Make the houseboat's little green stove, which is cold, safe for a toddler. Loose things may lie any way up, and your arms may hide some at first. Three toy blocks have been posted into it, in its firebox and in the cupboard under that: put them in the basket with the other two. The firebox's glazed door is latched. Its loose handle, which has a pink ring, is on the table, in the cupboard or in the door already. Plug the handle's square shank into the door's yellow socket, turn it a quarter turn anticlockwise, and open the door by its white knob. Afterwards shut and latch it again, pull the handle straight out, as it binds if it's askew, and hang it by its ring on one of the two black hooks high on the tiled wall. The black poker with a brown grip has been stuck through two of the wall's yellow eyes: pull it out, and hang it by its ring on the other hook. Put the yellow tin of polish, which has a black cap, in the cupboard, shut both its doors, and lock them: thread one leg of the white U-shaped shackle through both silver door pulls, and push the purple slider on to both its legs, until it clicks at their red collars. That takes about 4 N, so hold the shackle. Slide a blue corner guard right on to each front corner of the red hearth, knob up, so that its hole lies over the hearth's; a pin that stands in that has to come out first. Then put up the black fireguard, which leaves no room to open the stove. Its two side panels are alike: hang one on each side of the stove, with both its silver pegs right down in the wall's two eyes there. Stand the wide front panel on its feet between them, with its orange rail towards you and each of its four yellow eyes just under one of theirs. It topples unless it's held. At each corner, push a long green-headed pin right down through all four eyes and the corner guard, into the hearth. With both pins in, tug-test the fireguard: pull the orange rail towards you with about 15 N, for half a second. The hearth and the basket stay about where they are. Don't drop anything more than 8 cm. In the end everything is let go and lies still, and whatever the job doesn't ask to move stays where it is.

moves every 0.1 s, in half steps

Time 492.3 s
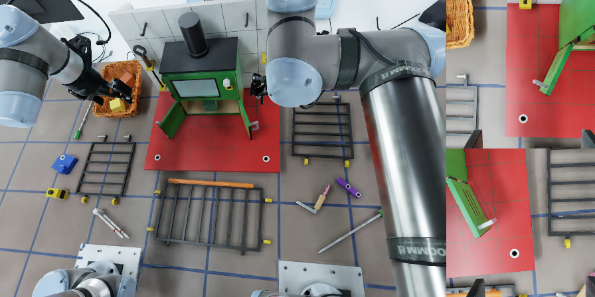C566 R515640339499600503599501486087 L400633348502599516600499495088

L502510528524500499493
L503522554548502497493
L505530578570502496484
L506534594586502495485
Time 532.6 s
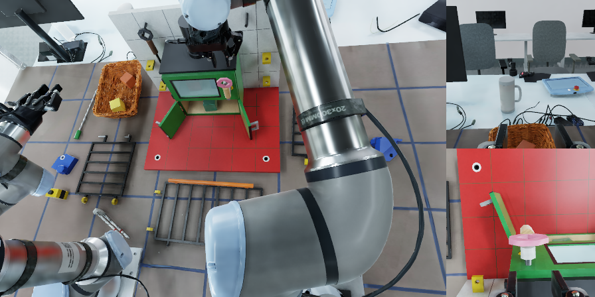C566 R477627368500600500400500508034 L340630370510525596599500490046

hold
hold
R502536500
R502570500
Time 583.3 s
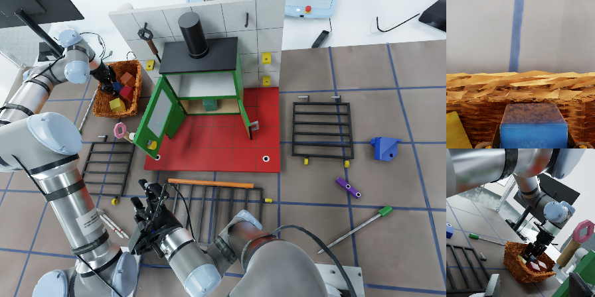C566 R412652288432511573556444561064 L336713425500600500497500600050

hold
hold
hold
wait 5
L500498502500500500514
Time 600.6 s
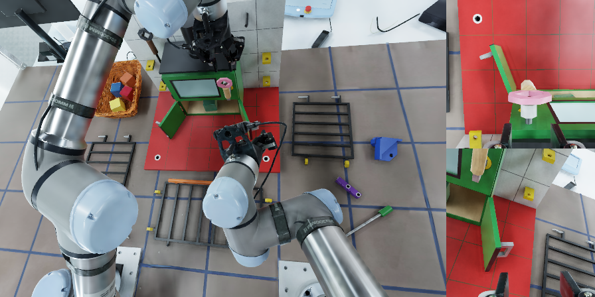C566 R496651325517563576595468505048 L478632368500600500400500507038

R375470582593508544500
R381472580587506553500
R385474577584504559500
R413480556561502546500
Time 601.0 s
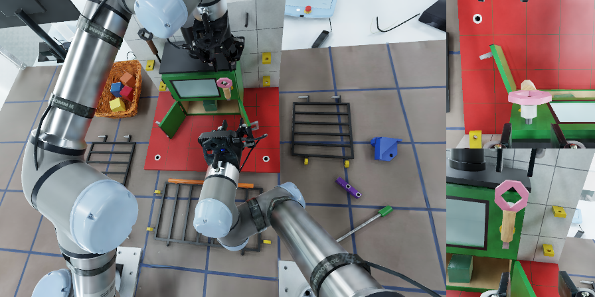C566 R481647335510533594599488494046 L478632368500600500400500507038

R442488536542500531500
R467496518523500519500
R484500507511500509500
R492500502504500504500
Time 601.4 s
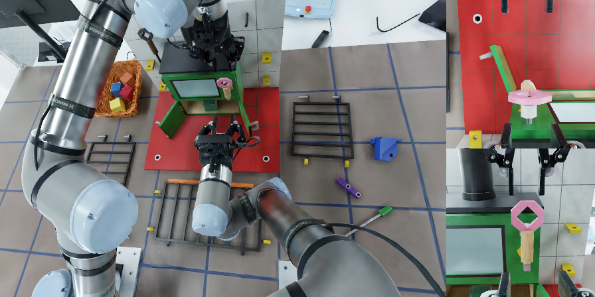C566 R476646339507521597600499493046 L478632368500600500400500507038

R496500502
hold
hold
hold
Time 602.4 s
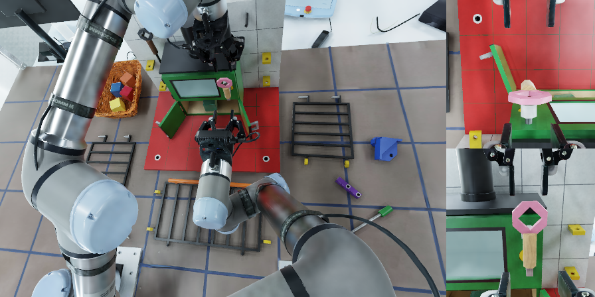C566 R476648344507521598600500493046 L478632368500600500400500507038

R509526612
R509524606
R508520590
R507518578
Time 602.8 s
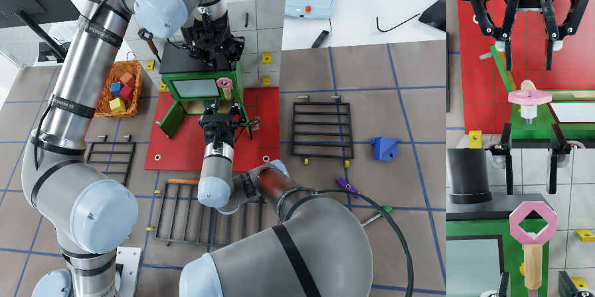C566 R477650357507519598600501493046 L478632368500600500400500507038

R506512558
R503510542
R502506526
R501504516
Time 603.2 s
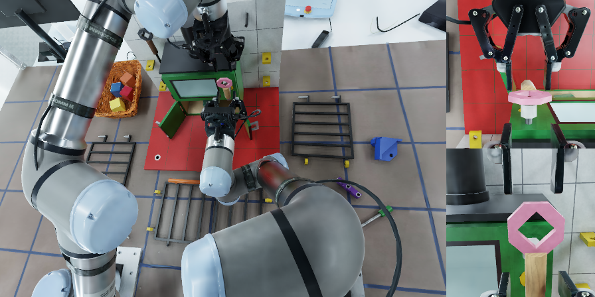C566 R477651363507518598600501493046 L478632368500600500400500507038

R500504508
R500502504
hold
hold
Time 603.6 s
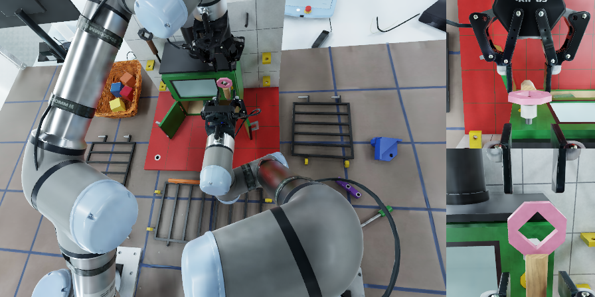C566 R477652363507519598600501493046 L478632368500600500400500507038

R502502500500500500460
R502502500500500500460
R502500500500500500460
hold
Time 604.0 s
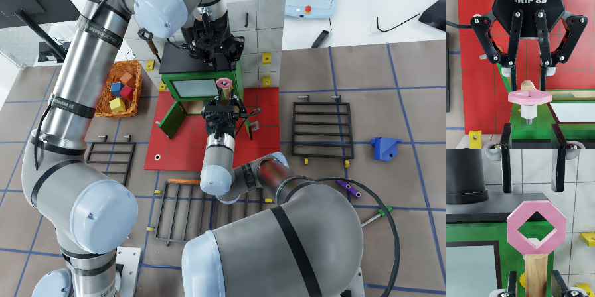C566 R477652363507519598600501493026 L478632368500600500400500507038

R500500498500500500466
R500500498500500500481
R500500500500500500482
R500500500500500500482
R500500500500500500482
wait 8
R500500502
R500500504
hold
R500500506
R500500508
R500500500
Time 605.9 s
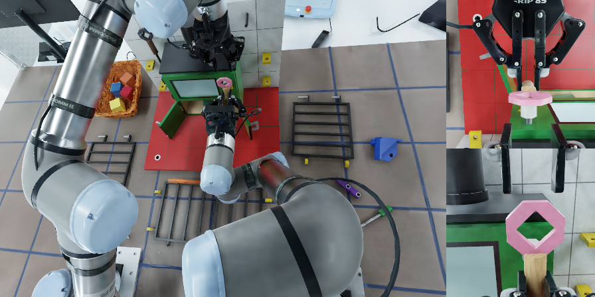C566 R477652364507518598600501493018 L478632368500600500400500507038

hold
R500500498
R500500496
R500500496
R502500496498500506490
R504498498499500514490
R508498498498500528490
R510498499497500542490
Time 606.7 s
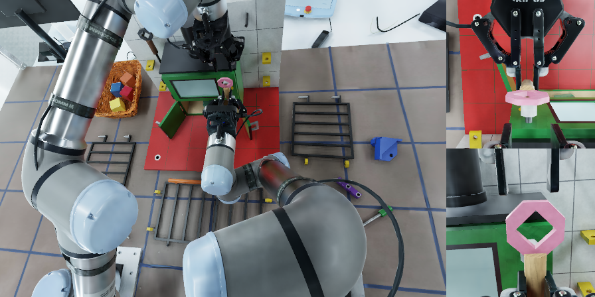C566 R478652363506519598600506493018 L478632368500600500400500507038

R516498501496498560490
R520500501495498576490
R524504500498496592490
R526508500500496602490
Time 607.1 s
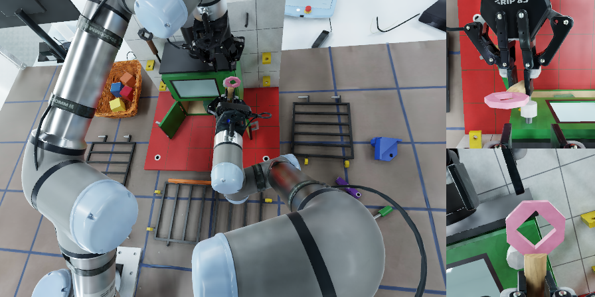C566 R480652363499521598593535494018 L478632368500600500400500507038

R526512498503498610490
R526516498505498614490
R524518499507500616490
R522522499507500618490
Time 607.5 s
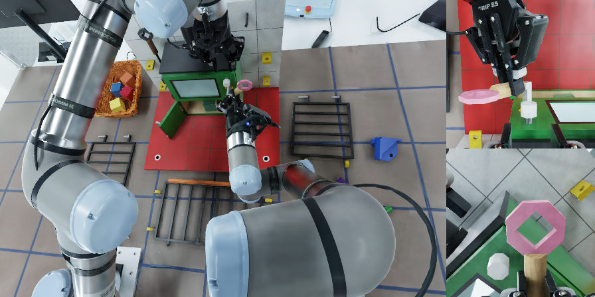C566 R483654363489516598567574495018 L478632368500600500400500507038

R518524497507500618490
R516526497507500618490
R512526497509500612490
R508526498509500606490
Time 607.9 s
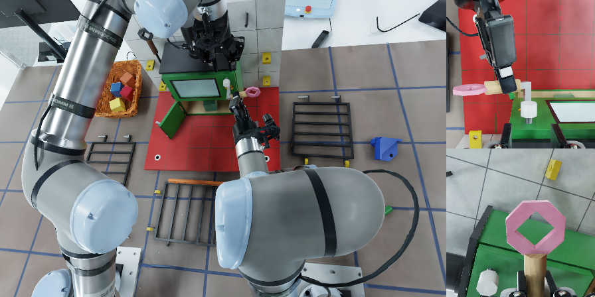C566 R485657363483506598525597498018 L478632368500600500400500507038

R506522500507500586490
R504518500506500570490
R502512500503500548490
R502508500502500530490
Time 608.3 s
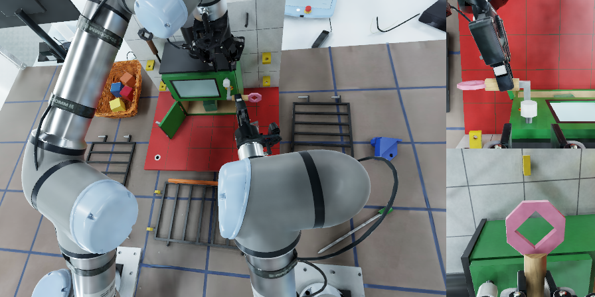C566 R485659363482499598494600500018 L478632368500600500400500507038

R502500500500500504490
R502494500499500482490
R502494502499500478490
R502494500499500480490
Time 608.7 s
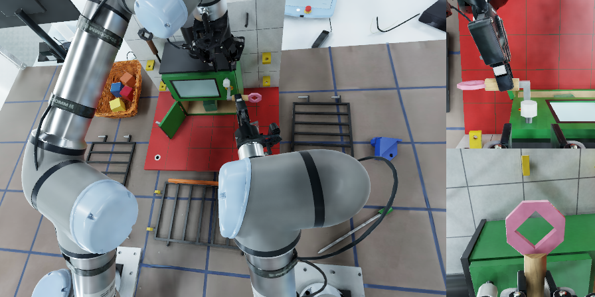C566 R485659363482499598496600500018 L478632368500600500400500507038

R502496496499500488490
R501498492500500494490
R501498484
R500498476
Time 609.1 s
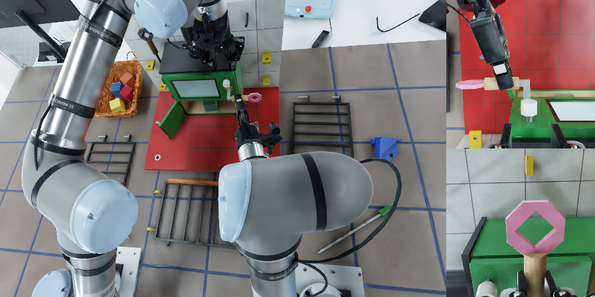C566 R485659362482500598500600500018 L478632368500600500400500507038

R498498466
R497498456
R497498450
R495498448
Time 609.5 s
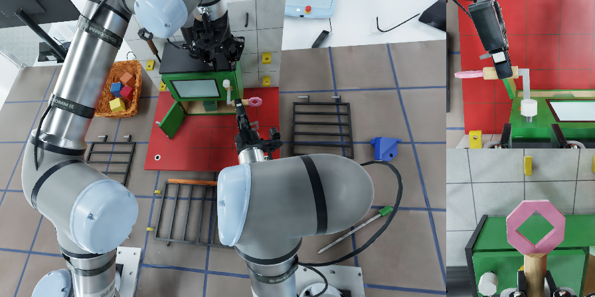C566 R485659357482501598500600499018 L478632368500600500400500507038

R495496454
R496496460
R498496472
R499496482
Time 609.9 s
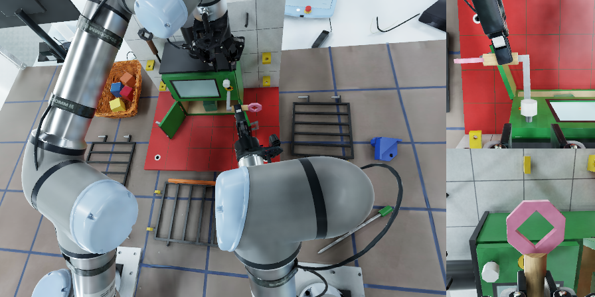C566 R485659353482501598500600499018 L478632368500600500400500507038

R499496490
R500496496
R498496498
hold
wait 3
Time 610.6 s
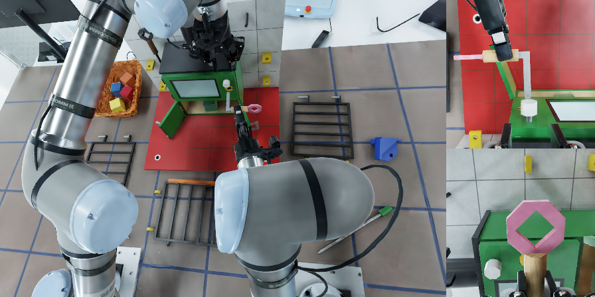C566 R484659352482500598500600500018 L478632368500600500400500507038

hold
R520488505495502478490 L467490488
R539476510487504457490 L435482478
R553466515480504435490 L391476455
R563460518473502420490 L360472437
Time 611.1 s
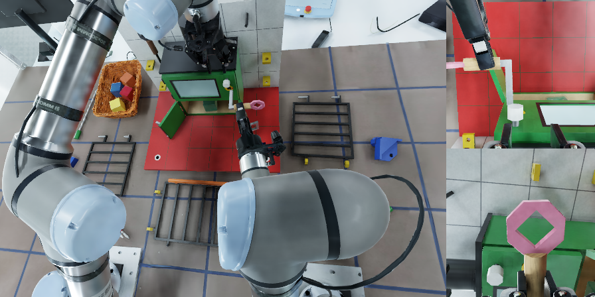C566 R488656353484507599515599496018 L471631366500600500400500507038

R559462520468498410490 L340486412
R556464523466494404490 L329498392
R548466525464490402490 L341512386
R540468530464486402490 L355522385
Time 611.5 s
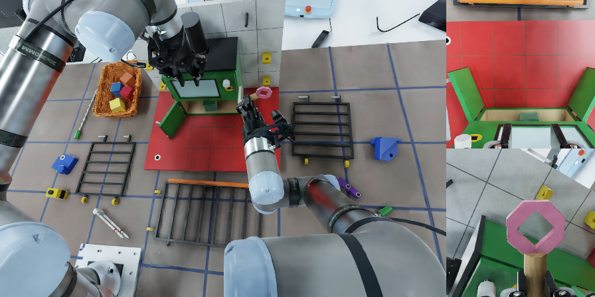C566 R494651356489525596551584484018 L452630355500600500400500507038

R532470532464482404490 L394520412
R524470537462478404490 L430514440
R516470539460474406490 L462508466
R509468544460470408490 L481504483
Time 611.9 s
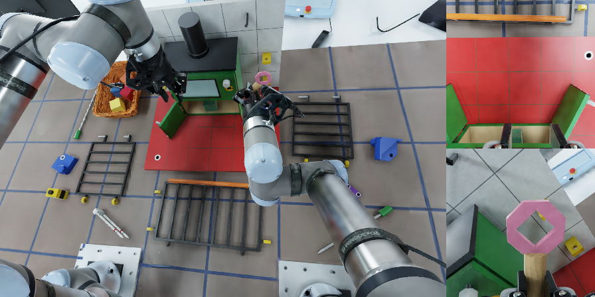C566 R498647361495543590581554478018 L442632346500600500400500507038

R503466548458466410490 L492500493
R499462550456462411490
R494452563461464422490 L504498506
R489442573464466432490 L506498508
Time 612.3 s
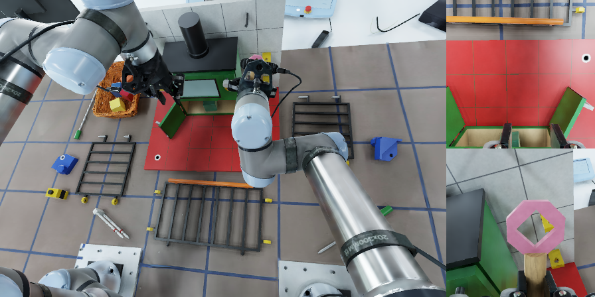C566 R498643367502559581597517485018 L440633345500600500400500507038

R483428583475476453490 L506498508
R480422591482484471490 L506498506
R484440571491492485490 L506500504
R489460549496496492490 L504500502
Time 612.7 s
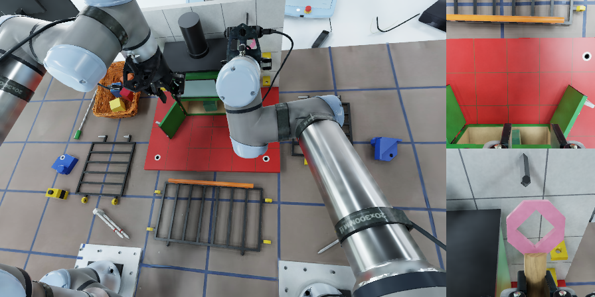C566 R495634377505565576600501493018 L441632346500600500400500507038

R494480526
R497492514
R498500506
R500502504
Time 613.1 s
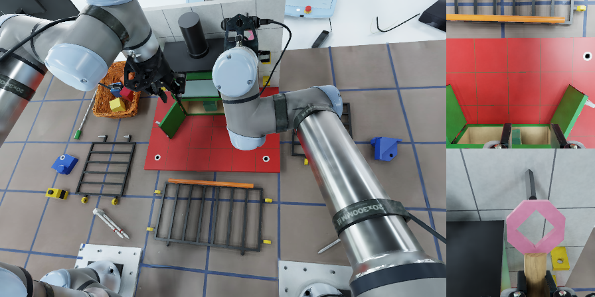C566 R495631380505565576600500493018 L442632346500600500400500507038

R500504502
R500504500
hold
hold
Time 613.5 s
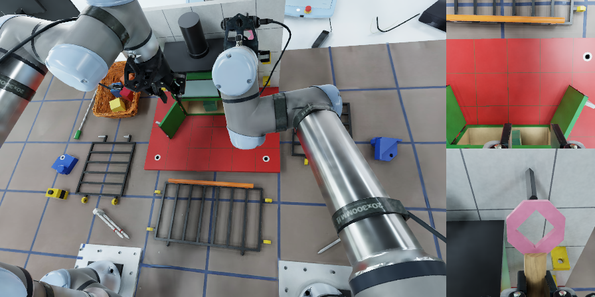C566 R495632380505565576600500493018 L441632346500600500400500507038

hold
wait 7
R501500514502502500490
R504500528506502498490
R505502544506502498490
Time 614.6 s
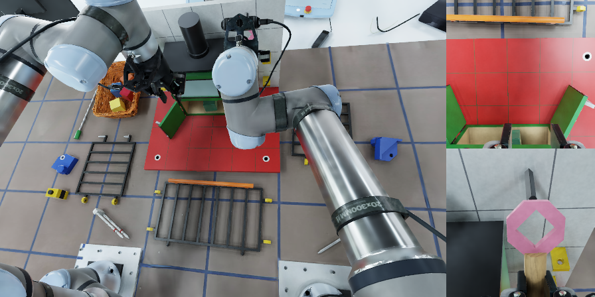C566 R495632381506564576600500493018 L441632346500600500400500507038

R503502556
R504502562
R504502566
R506506560
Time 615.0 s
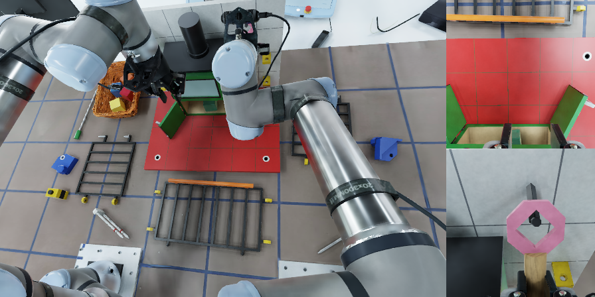C566 R495632388506563577600499492018 L441632346500600500400500507038

R505512550
R504518536
R503524522
R501520514
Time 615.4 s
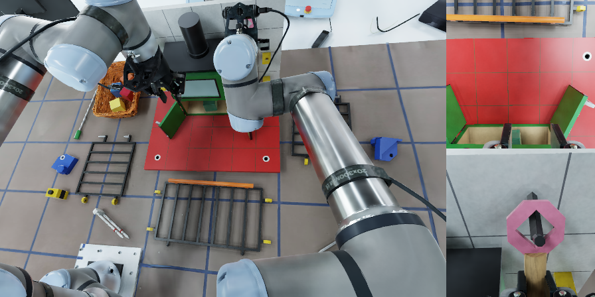C566 R496633392506563577600499492018 L441632346500600500400500507038

R500516508
R500510504
R500508502
R502506502
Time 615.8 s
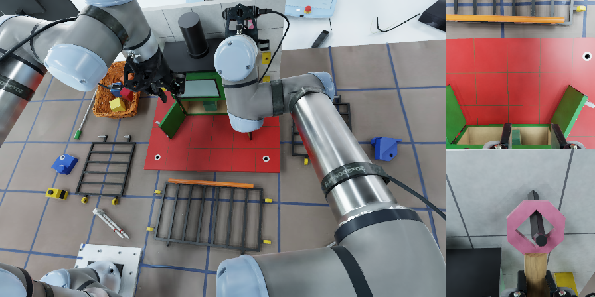C566 R496634393506563578600499492018 L441632346500600500400500507038

R502506502
R502506502
R500504502
hold
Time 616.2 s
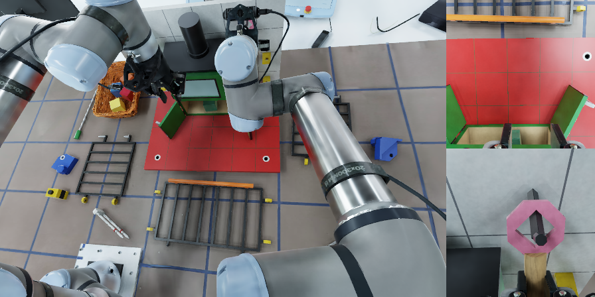C566 R496635393506563578600499492018 L441632346500600500400500507038

R500502500498500500528
R500502498498500500528
R500500498498500500528
R500500498500500500528
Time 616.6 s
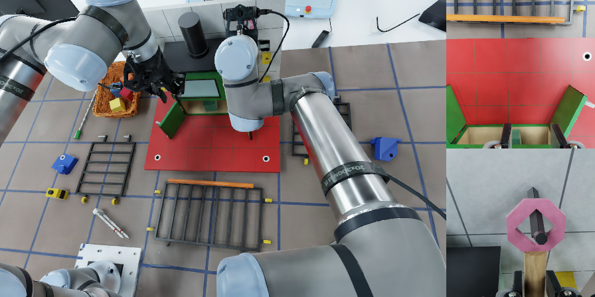C566 R496635393506563577600499492032 L441632346500600500400500507038

R499482478500500500521
R495464458500500500506
R493436426
R490414400
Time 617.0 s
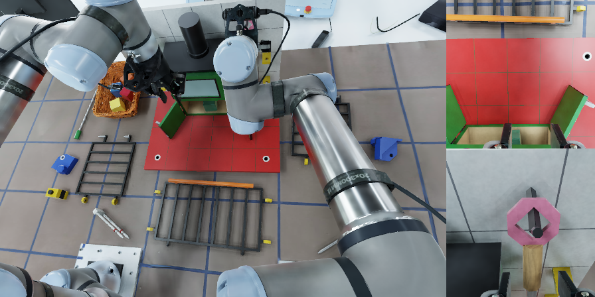C566 R496632389506564577600499492045 L441632346500600500400500507038

R491428414
R494446436
R496468462
R499482480
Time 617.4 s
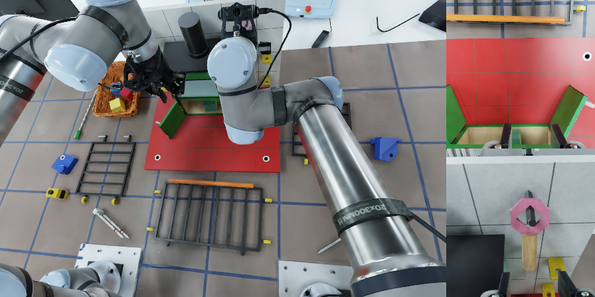C566 R495625381506564577600499492045 L441632346500600500400500507038

R499490490
R500494494
hold
hold
